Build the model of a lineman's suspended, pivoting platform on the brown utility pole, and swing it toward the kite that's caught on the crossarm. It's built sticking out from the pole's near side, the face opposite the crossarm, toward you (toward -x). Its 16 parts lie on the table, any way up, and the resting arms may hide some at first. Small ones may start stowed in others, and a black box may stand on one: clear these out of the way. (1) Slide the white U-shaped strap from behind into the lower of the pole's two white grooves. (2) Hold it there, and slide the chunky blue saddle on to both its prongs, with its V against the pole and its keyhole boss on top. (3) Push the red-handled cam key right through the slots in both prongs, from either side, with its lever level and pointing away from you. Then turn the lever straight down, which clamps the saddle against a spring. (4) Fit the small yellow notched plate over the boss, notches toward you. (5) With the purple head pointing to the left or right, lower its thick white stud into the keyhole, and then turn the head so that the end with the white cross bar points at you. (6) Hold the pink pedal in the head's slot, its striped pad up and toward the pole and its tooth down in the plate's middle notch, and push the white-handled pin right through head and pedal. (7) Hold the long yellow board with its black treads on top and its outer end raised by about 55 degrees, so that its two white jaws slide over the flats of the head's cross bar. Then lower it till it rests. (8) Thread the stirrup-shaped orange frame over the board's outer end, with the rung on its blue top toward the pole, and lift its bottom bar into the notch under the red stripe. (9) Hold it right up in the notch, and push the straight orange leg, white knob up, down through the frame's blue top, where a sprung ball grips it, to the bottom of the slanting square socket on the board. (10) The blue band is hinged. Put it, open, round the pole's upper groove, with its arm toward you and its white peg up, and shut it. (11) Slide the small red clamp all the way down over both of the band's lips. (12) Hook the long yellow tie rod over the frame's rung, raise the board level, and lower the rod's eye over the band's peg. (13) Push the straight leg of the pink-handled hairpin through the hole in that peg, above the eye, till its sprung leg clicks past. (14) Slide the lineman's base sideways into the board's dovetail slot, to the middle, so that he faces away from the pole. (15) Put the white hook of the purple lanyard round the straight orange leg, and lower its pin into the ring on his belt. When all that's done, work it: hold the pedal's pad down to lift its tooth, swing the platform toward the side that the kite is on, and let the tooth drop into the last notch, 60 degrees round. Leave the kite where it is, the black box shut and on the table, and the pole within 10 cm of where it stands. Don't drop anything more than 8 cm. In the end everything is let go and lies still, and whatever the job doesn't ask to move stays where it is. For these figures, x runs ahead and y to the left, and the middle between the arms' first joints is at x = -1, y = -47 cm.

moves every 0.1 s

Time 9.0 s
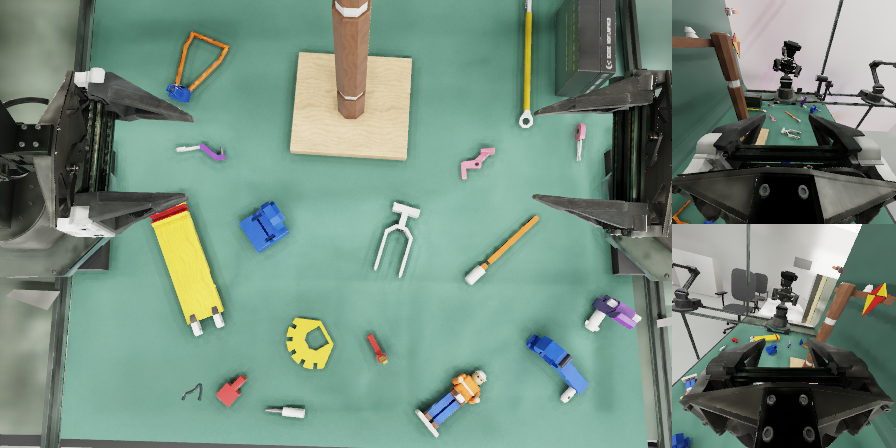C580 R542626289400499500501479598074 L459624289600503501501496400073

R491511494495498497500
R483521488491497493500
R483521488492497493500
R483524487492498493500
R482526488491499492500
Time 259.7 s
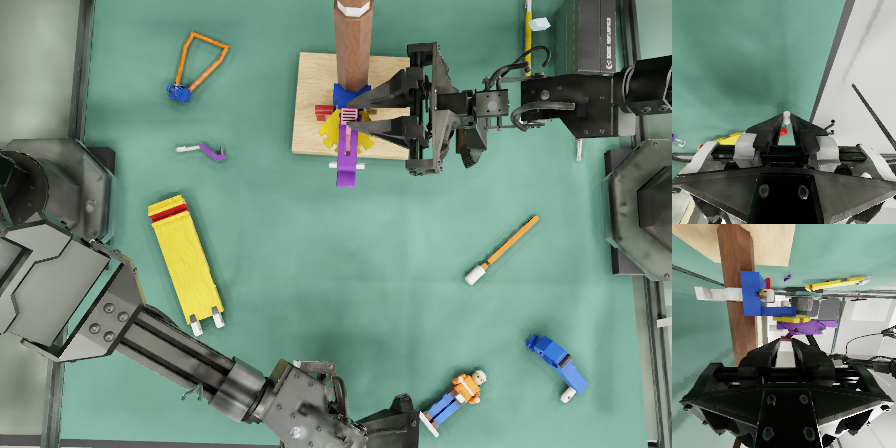C580 R498661313403525503497503400019 L480693220470595502497501400010

L519442525497481498491
L520444530497478498491
L517447535497476498491
L512450535498476500491
L508455536499476500491
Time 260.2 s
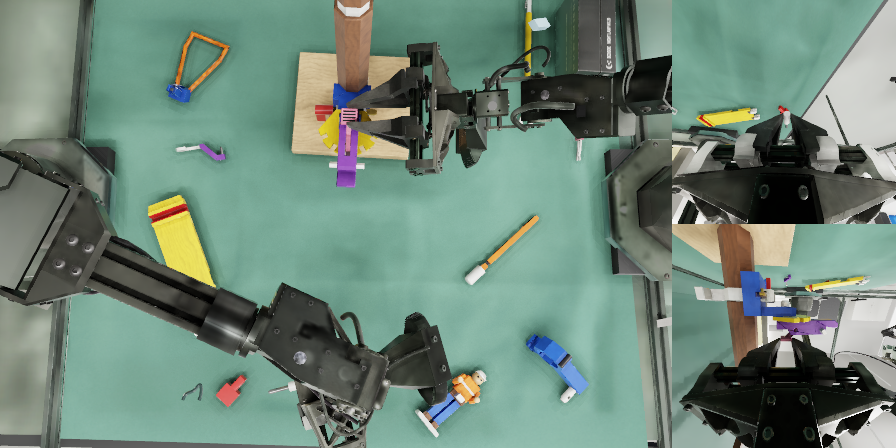C580 R498661313403525503497503400019 L486671233473596490530498404010

L505460537500477500491
L503466537500477499491
L501471536501477499491
L499477536502477499491
L499481536503477498491
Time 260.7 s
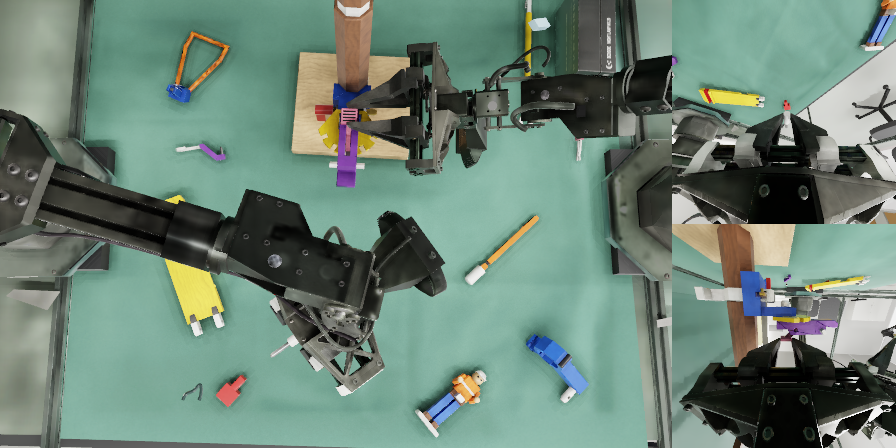C580 R498661313403525503497503400019 L486658249479596483560499420010

L498486536503477497491
L498490536504477497491
L496492536504477498491
L495495536504477498491
L493497536504477498491
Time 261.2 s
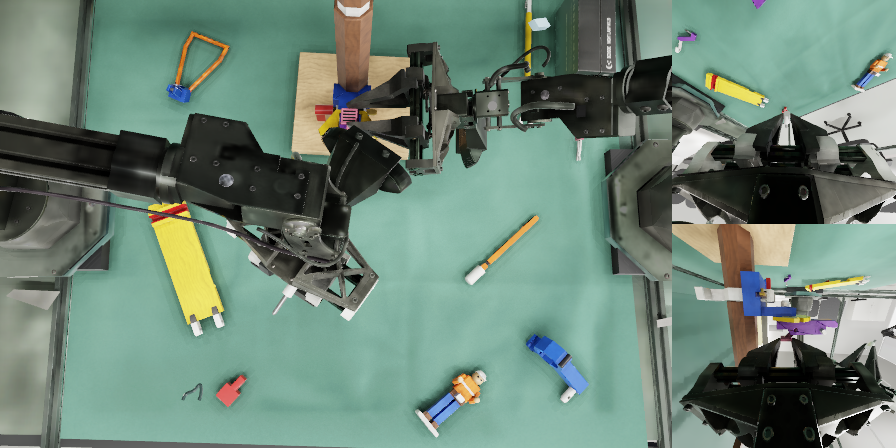C580 R498661313403525503497503400019 L484654264489598482584500445010

L493498536505477497491
L491501535505478497491
L490503534505478497491
L488506535505477498491
L487507535505477498491
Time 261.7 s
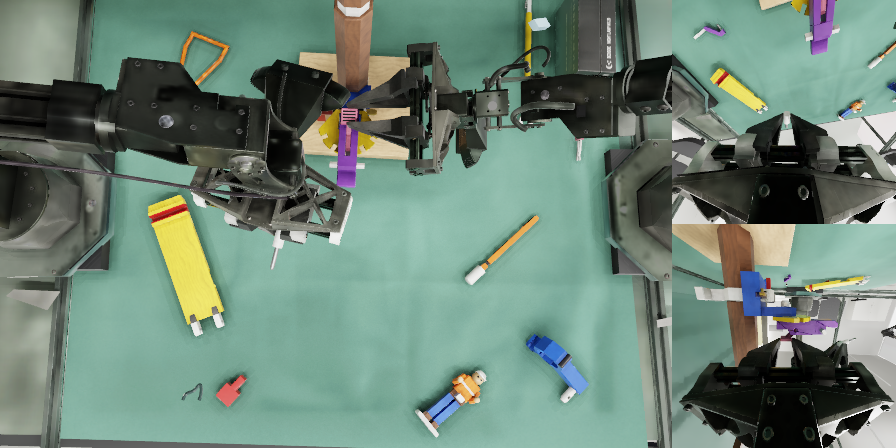C580 R498661313403525503497503400019 L479654278499599487597498476010

L487507533505478497491
L486509533505478497491
L485510532505478497491
L485511531504477497491
L485511529504477497491
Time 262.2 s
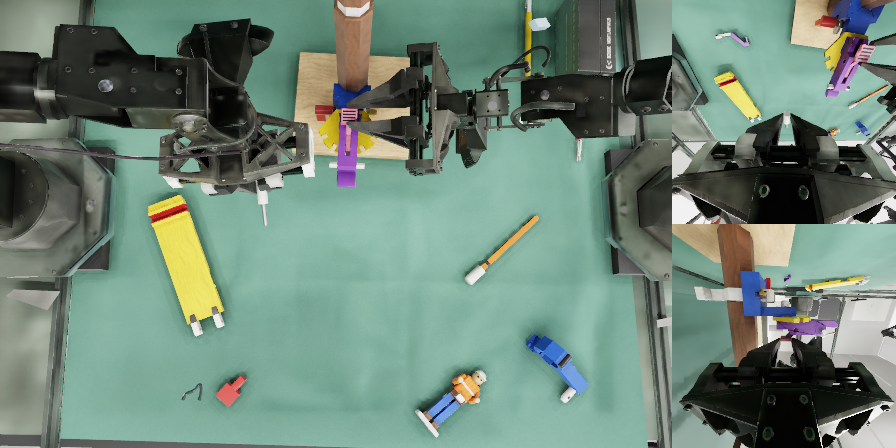C580 R498661313403525503497503400019 L472656291509599495599491510010

L485512528503477497491
L486513525502478497491
L487514524501478497491
L489514522501478497491
L490513521500477497491
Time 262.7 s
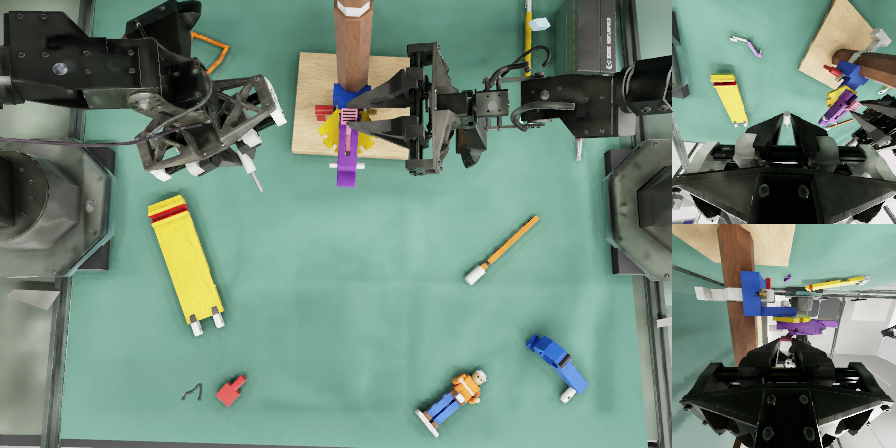C580 R498661313403525503497503400019 L466659301518598501589484542010

L492514518499477497491
L495514517498478497491
L499513514497478497491
L502513513496478497491
L506512510495479497491
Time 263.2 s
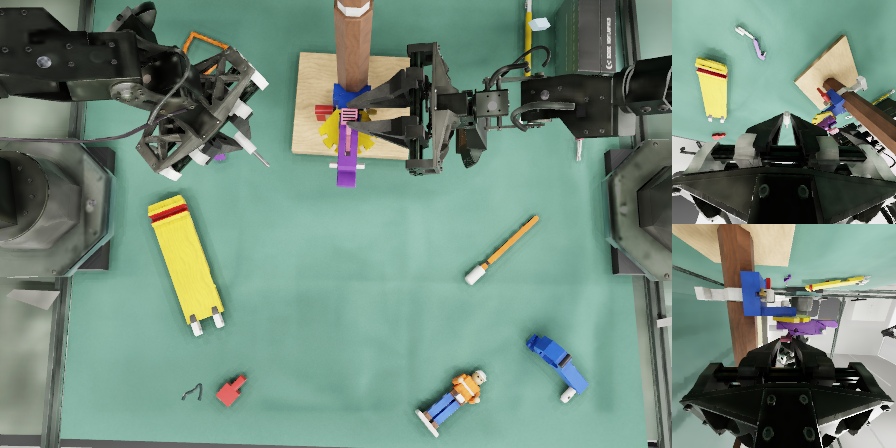C580 R498661313403525503497503400019 L464662307525597504568479570010

L508512509494479497491
L512511507493479497491
L514512506492479497491
L517514505491479498491
L519513505491479497491
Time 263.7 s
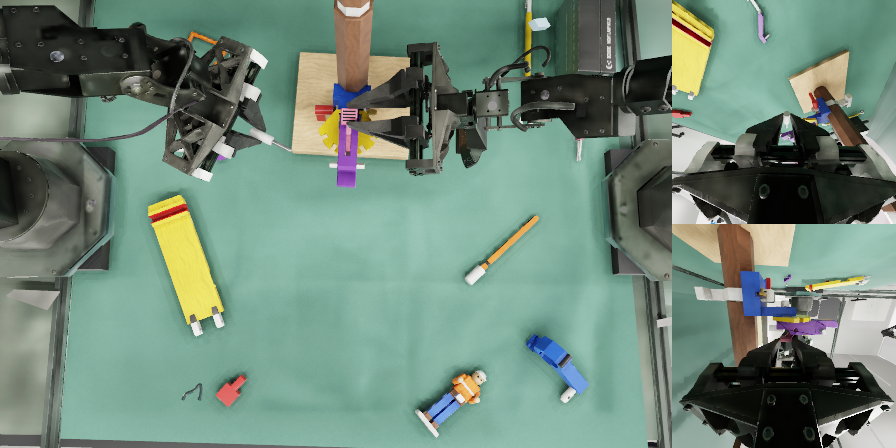C580 R498661313403525503497503400019 L469664309532595503541484589010

L520511505491480497491
L520508506492483497491
L518507505494487498491
L516506505494488499491
L515505504495489499491
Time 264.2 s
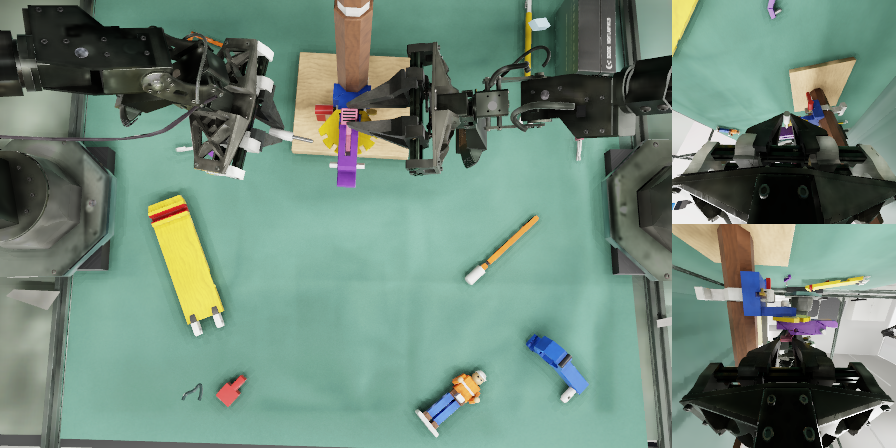C580 R498661313403525503497503400019 L475666309536593501520491598010

L514505506495490499491
L512506505496492499491
L512506505496492500491
L512506505496491500491
L511505504496493500491
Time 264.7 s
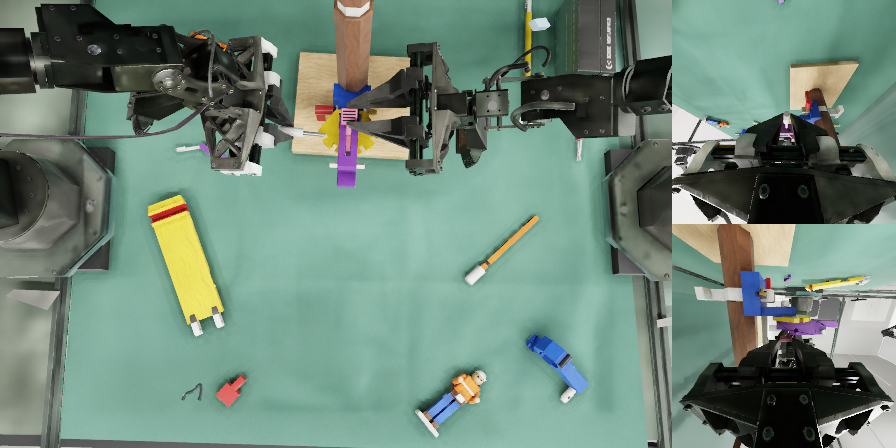C580 R498661313403525503497503400019 L478666310538592500510496599010

L508506504498496500491
L506505504
L505505503
L504506503
L504506503
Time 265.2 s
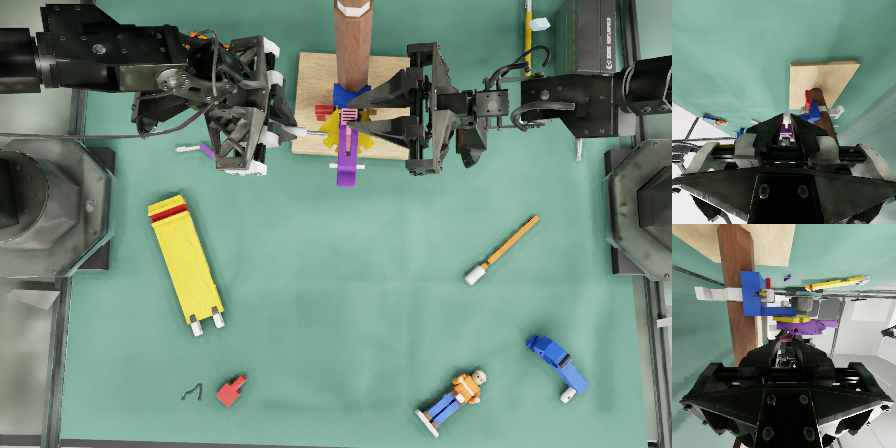C580 R498661313403525503497503400019 L479667310539592500508497600010

L504504503
L503501502
hold
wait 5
R500499501 L501500499
R500499502 L502500499
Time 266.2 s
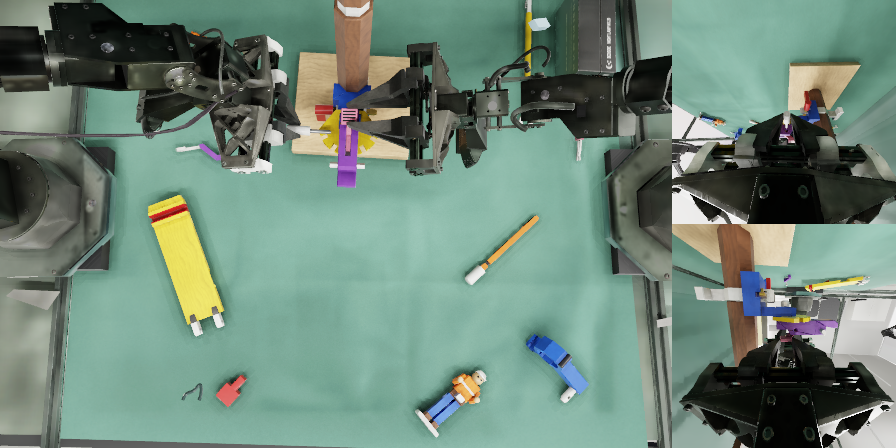C580 R498661313403526503498503400019 L480668311538592500506498600010

R500500503 L502499499
R500500502 L503499498
R500499502 L502500499
R500498503 L502500498
R500499503 L502500498
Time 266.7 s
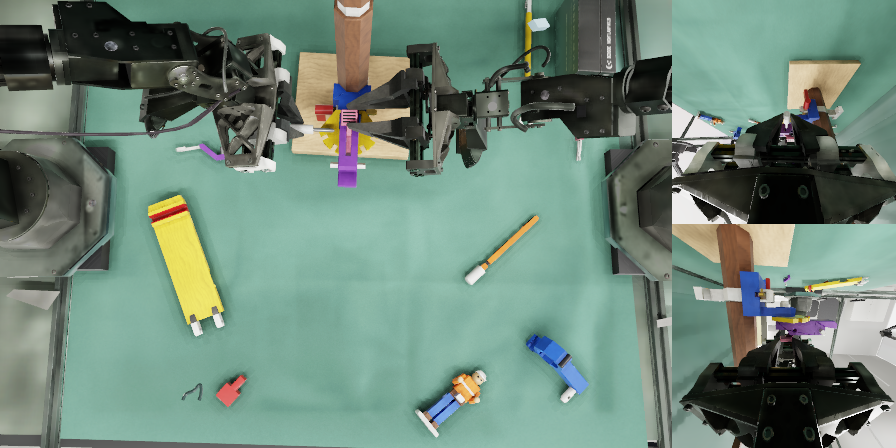C580 R498661313403526503498504400019 L481667311539592500506498600010

R500499503 L502499498500502499491
R500499502 L501500497
R499499502 L502500498
L502500498
L502499498
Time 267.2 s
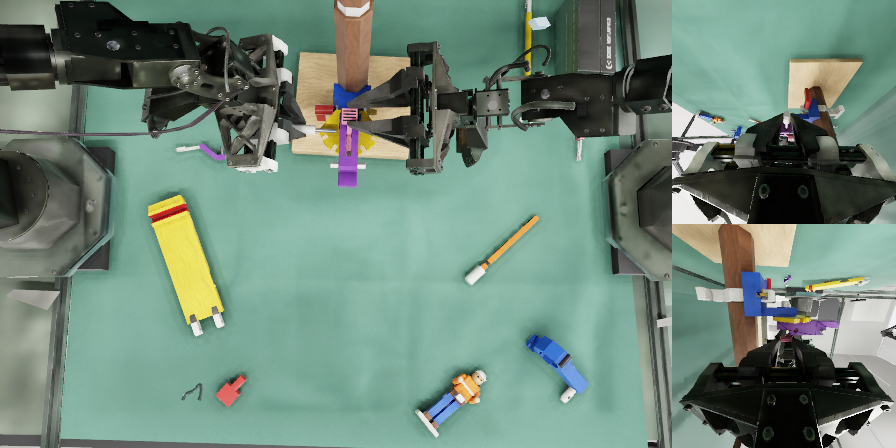C580 R498661313403526503498503400019 L481667311539592499506498600010

L502499498
L501500498
hold
L501500498
L500500498
hold
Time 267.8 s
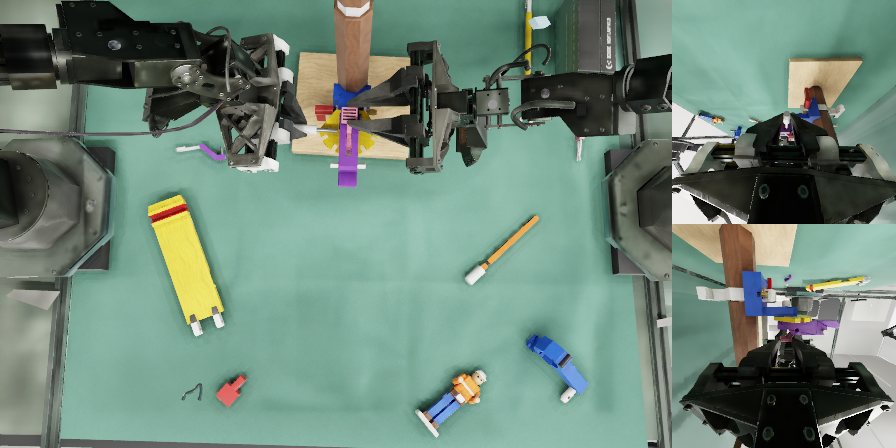C580 R498661314403526503497503400019 L482667311539592499507498600010

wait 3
R500499498
R500499497
R500499497
R500500497
R500499498
R500500497
R500499498 L500500499
R500500497
R499499497
R500499497
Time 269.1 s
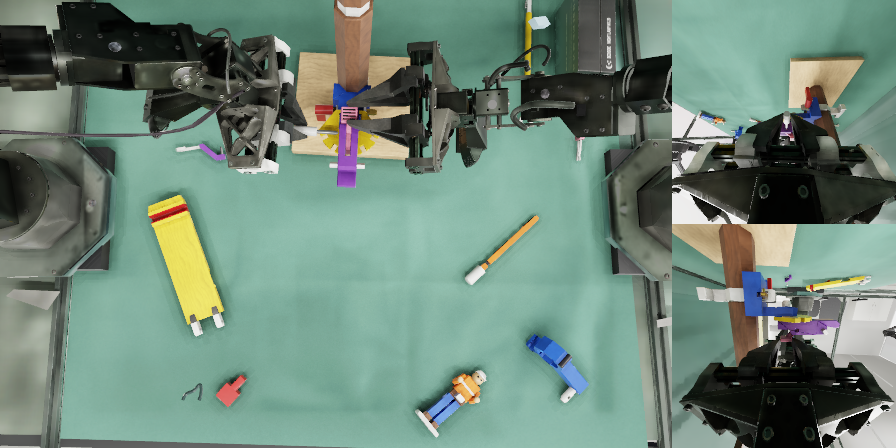C580 R498661314403526504497503400019 L482667310539592499507498600010

R500499498
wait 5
L501500499
hold
L502499500
L502499500
L503500500
L504500500
L504500500
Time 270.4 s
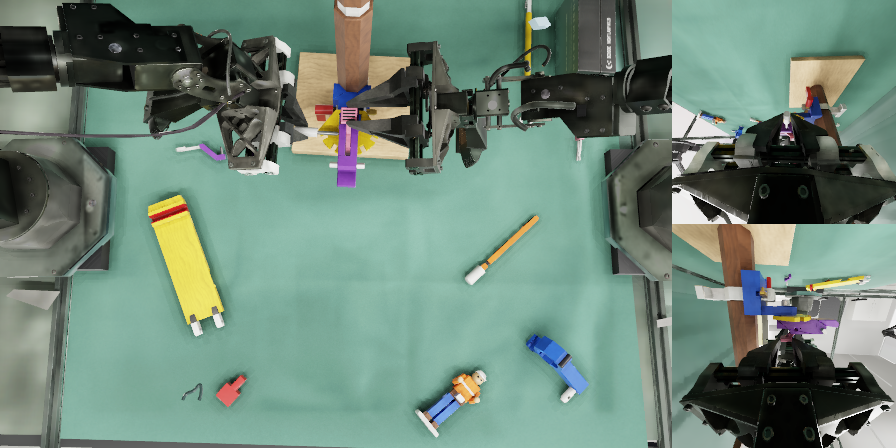C580 R498660313403525504497503400019 L482667310539592499507498600010

L504500500500499500491
L504501500
L505501500
L505501500
L505501500
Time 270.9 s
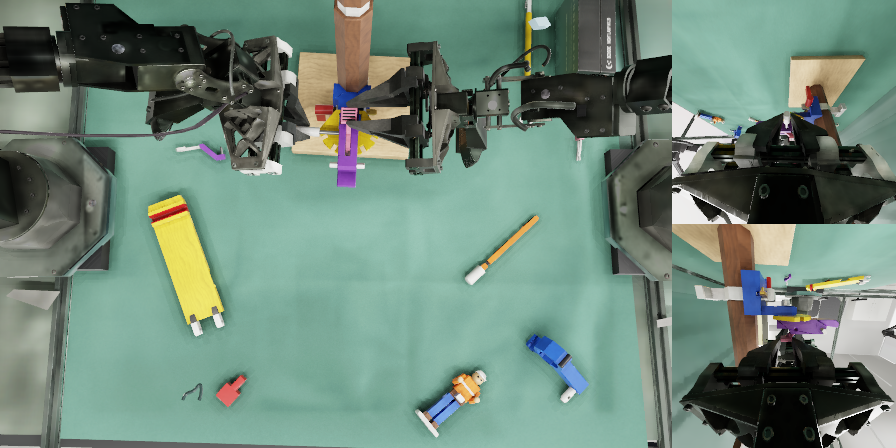C580 R498660313403525504497503400019 L483667310539592500506498600010

L505500499
L504501499
L503501500
L503501499
L503501499
L503500500
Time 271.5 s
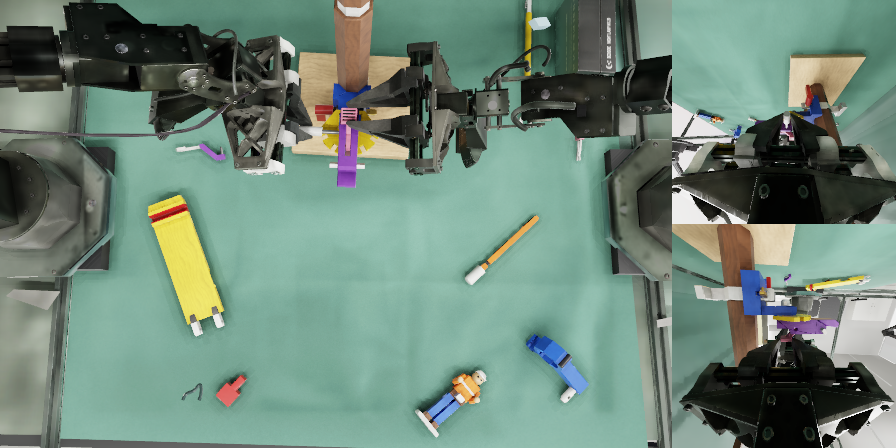C580 R498660313403525504497503400019 L484667310539592500506498600010

L501501499
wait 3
L501500499
L502500500
L503500499
L503500499
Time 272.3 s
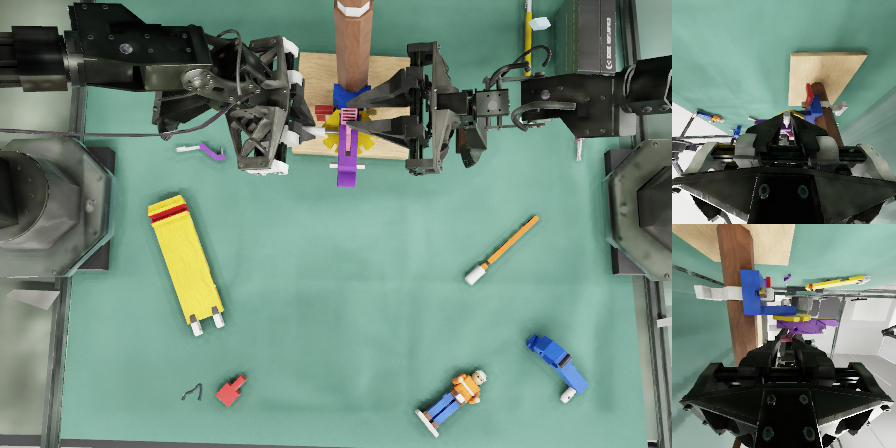C580 R498660313403525503497503400019 L485667310540592499506498600010

L503500500
L503501499
L504501500
L504500500
L505500500
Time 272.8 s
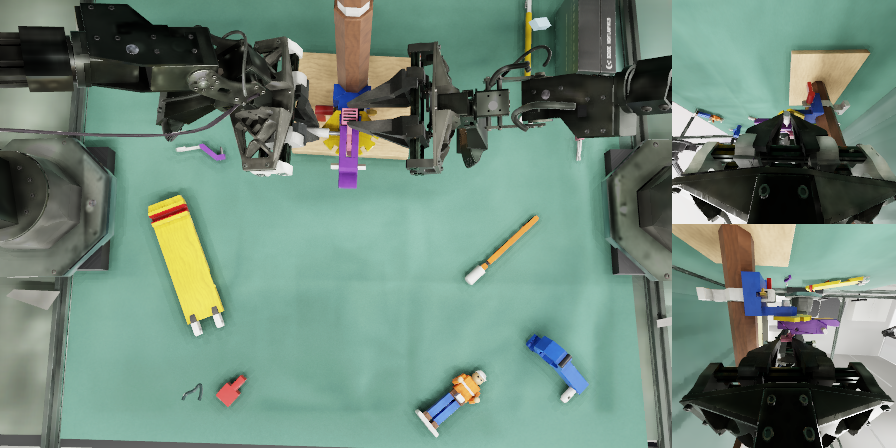C580 R498661313403526504497503400019 L486667310539592499506498600010

L504500501
L504499501
L503500501
L502500500
hold
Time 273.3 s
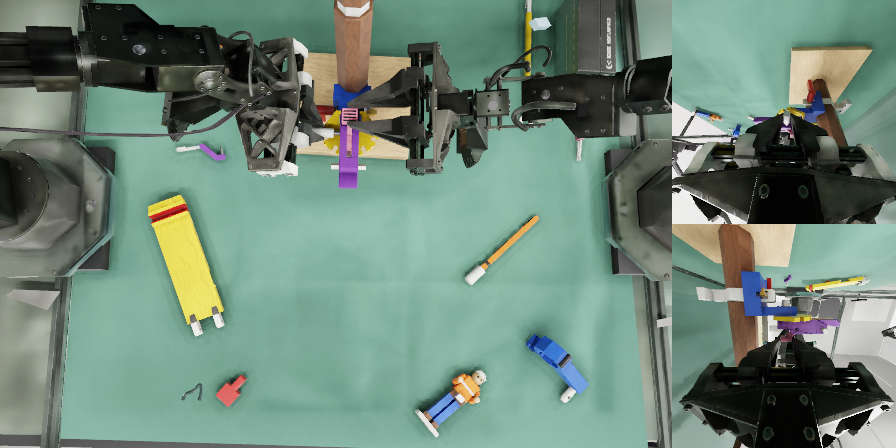C580 R498661313403526504497503400019 L487667310539592499506498600010

hold
hold
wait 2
R499499500500500501514
R499499500499500501509
R499500500500500500505
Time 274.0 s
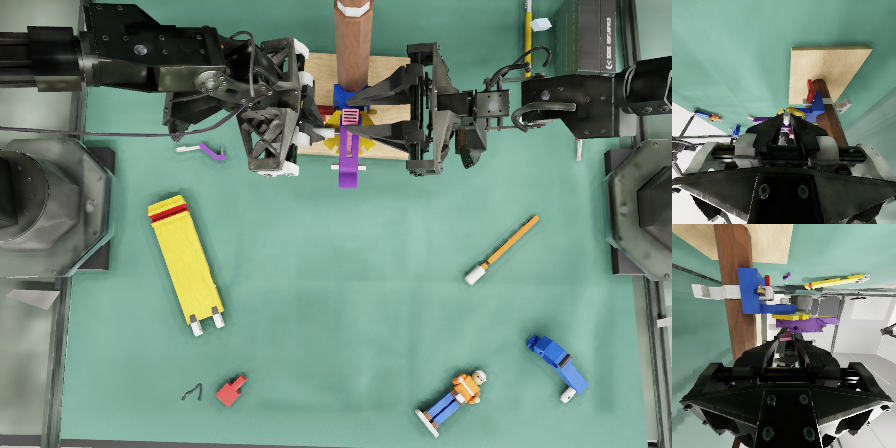C580 R497660313403524503498503400028 L487667310539592499507498600010

R500502502
R500502502
R500502502
R500501502
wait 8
L501500500
L502500500
L503500500500499500491
L504500500
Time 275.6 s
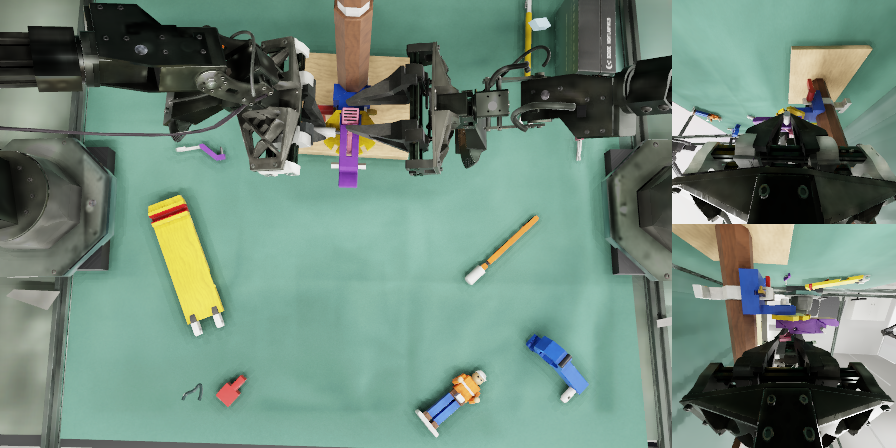C580 R497660313403525503497503400028 L488667310539592500506498600010

L504501500
L504500500501499501491
L504500499
L503500500
L503500500
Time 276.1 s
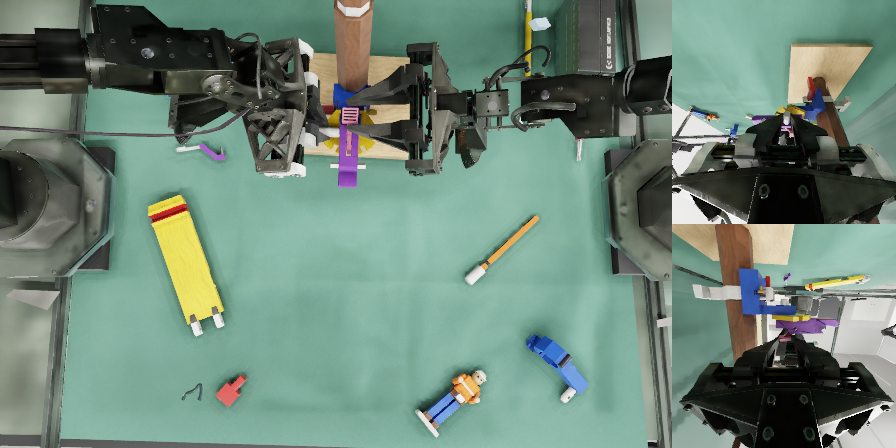C580 R497660313403525503497503400028 L489667310539592501505497600010

L504500500500499500491
L504501499
L504501499
L503501500
L502500500
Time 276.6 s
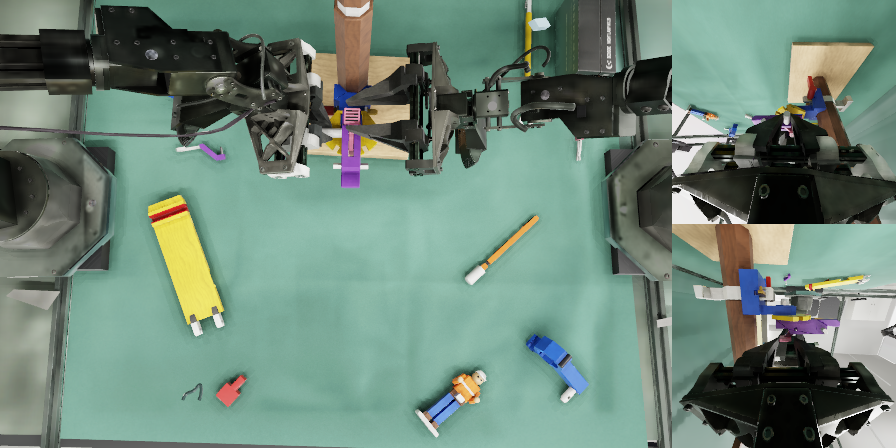C580 R497660313403525503497503400028 L490667310539592501504497600010

L502500500
L502501500
L502501500
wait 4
L501500500501499500514
L500500500501499500510
L501500500500500500507
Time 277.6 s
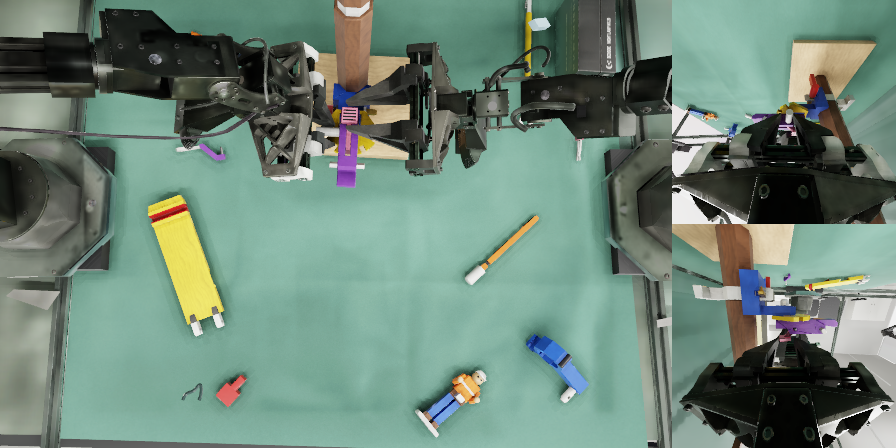C580 R497660313403525503497503400028 L491667309539592502504497600019

L499500502
L498500503
L498500502
L498500502
L498500502
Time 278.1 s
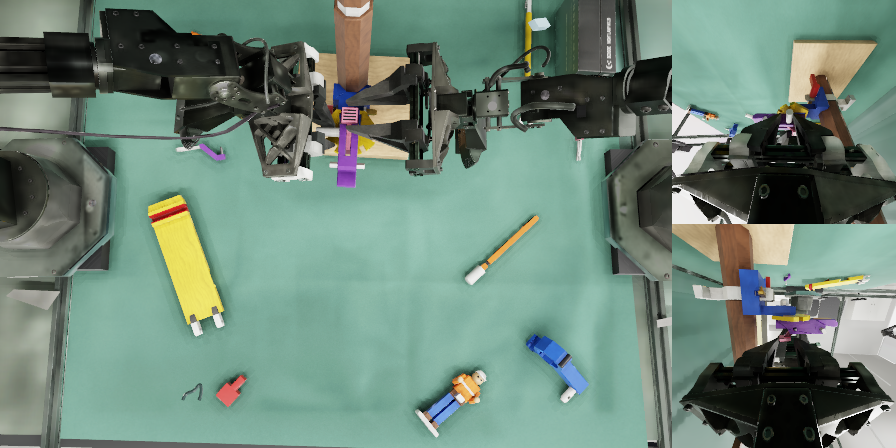C580 R497660313403525503497503400028 L491667309539592501504497600019

L499500502
hold
hold
hold
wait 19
R509499500 L495490500
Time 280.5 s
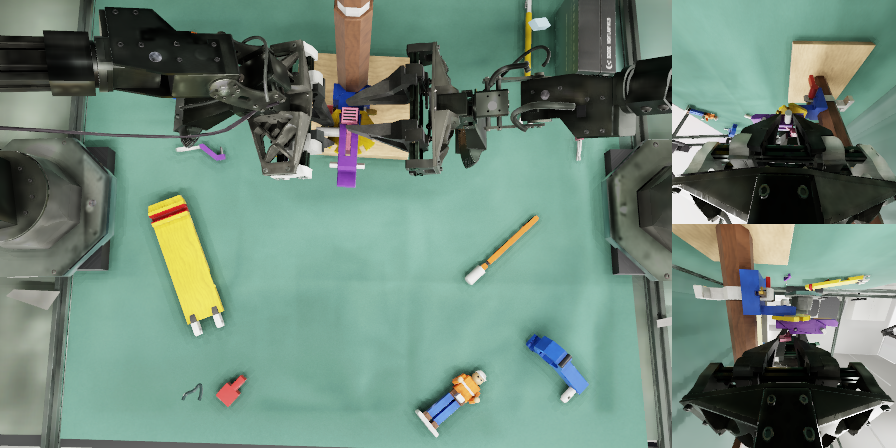C580 R498660313403525503497503400028 L490667309539592501503497600019

R518497501 L491480500
R522495498498500500500 L486479496500503501540
R522494496496501499500 L484484493501506501540
R516496488491501498500 L479497487502511502539
R511499483488501497500 L475507482502515504519
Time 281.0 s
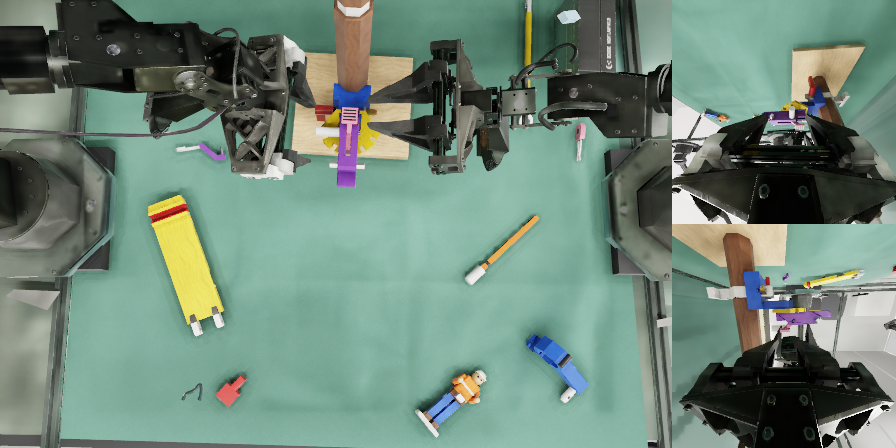C580 R504658312404526504495496400028 L483662307537593500513495599067

R506501478485501496500 L472514477502518505507
R504502472483501496500 L471517473502520506500
R503502478488501497500 L480511480501514504500
R503501479487502497500 L480513480501514504500
R503502477483503495500 L475516478502517505500
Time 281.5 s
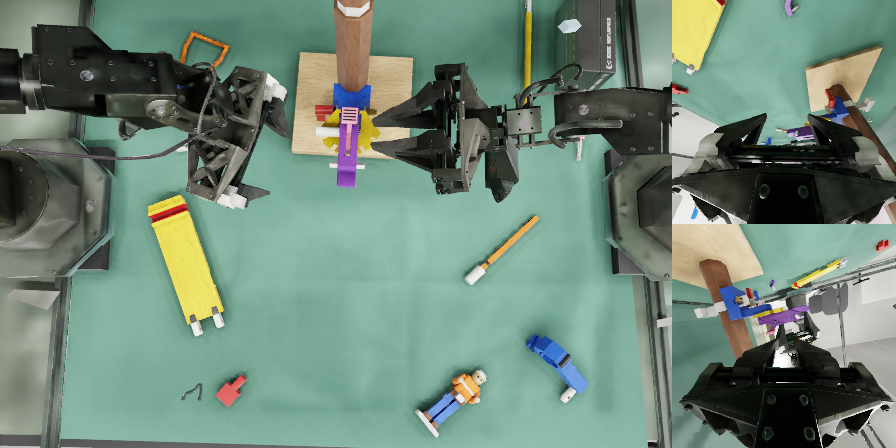C580 R505657305405531501491474404027 L472667299530595495537494593070

R504503479487501496500 L480513481501514504500
R504502478487501496500 L479514480501515505500
R505502477483503495500 L475516478502517506500
R504502479487502496500 L480513481501514505500
R505503478487502496500 L478515480501515505500
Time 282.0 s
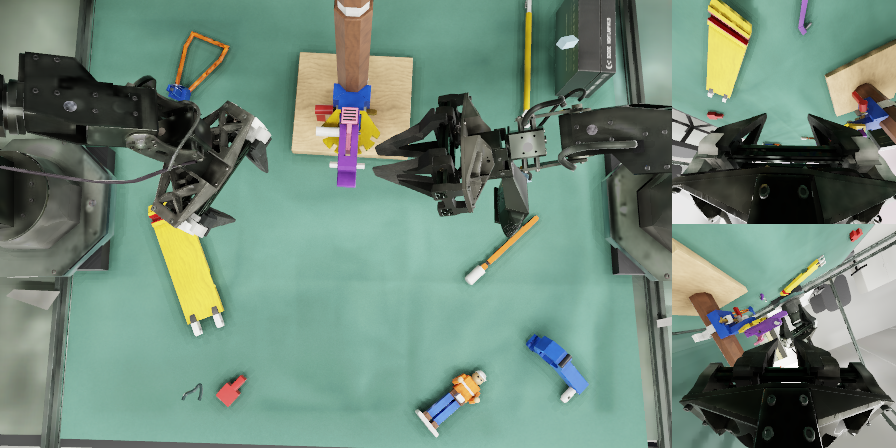C580 R506657297407536497485454412027 L463672291523597491557494582070

R506502477483503495500 L474517478502518505500
R506502480487502496500 L479514481502514504500
R507503478487502495500 L478514480502515505500
R508503476484504494500 L474517479502517506500
R507503480487502495500 L479514483502514505500
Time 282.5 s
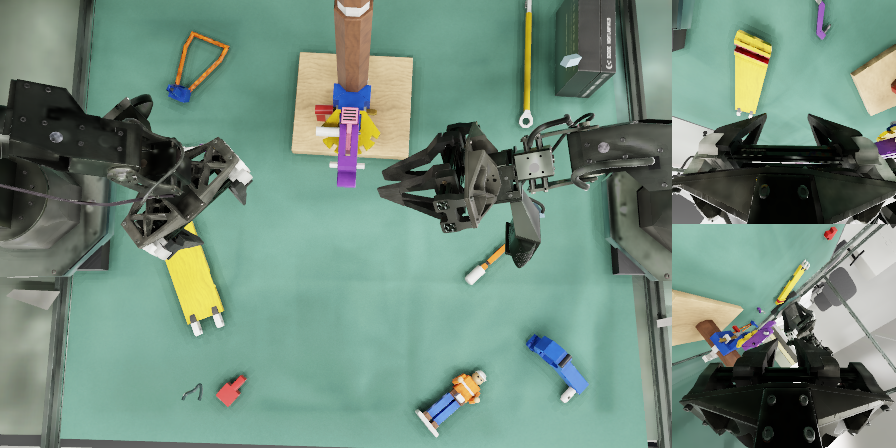C580 R508657289409540494477437426027 L454678283515598489575496567070

R508503478486502495500 L478515482502515505500
R509503477484504494500 L473518480502518506500
R508503480488503495500 L478515483502515505500
R510504478486503494500 L480514484502514505500
R512503477483505493500 L477514483503515505500
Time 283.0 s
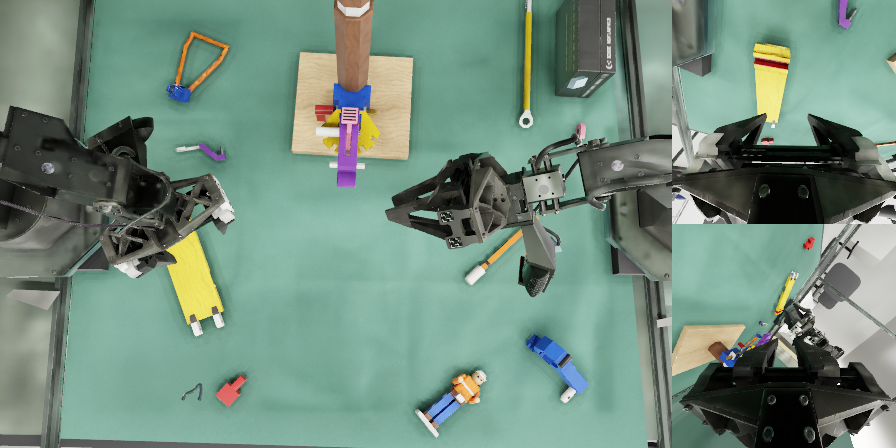C580 R510657282411545491468425442027 L445683276507599489587499549070

R516503471480505491500 L476515483503516505500
R519504469479505490500 L479514485502514505500
R519505470480505490500 L487510491501508503500
R519505472481505490500 L492507496501504503500
R520505473481506489500 L495505499501502502500
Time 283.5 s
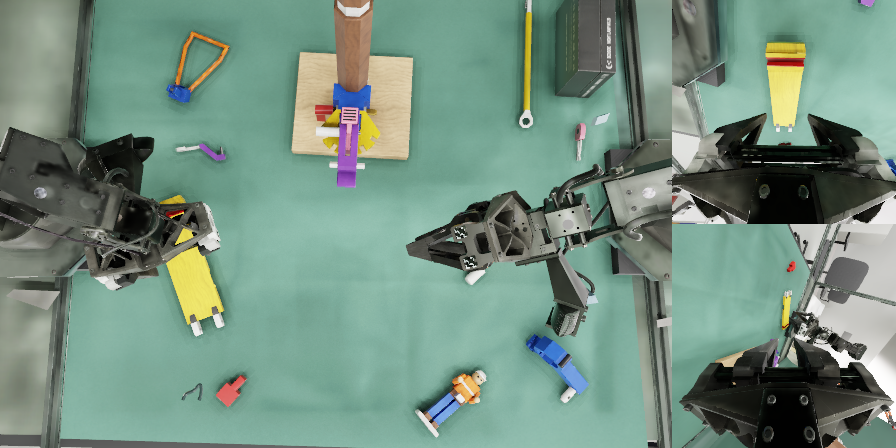C580 R517657270416552484454416471027 L440686271503599490593500537070

R520505473481506489500 L496505499501502502500
R520505473481506488500 L496505499
R520506474481507488500 L496504499
R519504475481508488500 L497503499
R519502475482508488500 L498503500
